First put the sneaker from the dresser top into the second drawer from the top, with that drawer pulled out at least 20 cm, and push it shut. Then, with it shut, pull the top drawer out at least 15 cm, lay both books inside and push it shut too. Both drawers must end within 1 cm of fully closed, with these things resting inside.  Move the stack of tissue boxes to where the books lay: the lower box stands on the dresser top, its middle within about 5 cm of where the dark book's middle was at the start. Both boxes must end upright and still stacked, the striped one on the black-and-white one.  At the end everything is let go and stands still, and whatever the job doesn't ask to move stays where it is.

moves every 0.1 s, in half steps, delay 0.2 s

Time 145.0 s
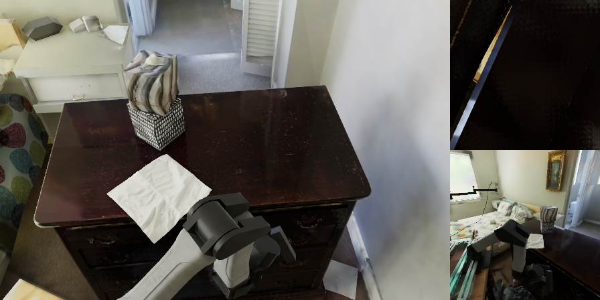C548 R509740389517544588548575454060

R541502534505510474500
R541500534505510474500
R541500534503510474500
R540502527503512474500
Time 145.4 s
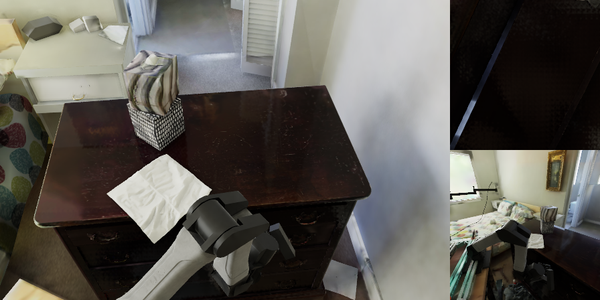C548 R509740391516542589549575456060

R542502521503512474500
R541502517502512476500
R543502518502512476500
R543502518502512476500
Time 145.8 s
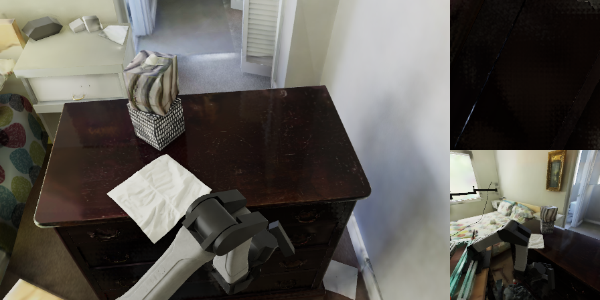C548 R508740392517542589549575456060

R541502517502512476500
R543502518503512474500
R543502518503512474500
R536494491499506458514
R529486462496500445514
R519472443493494432509
R517458434491488425500
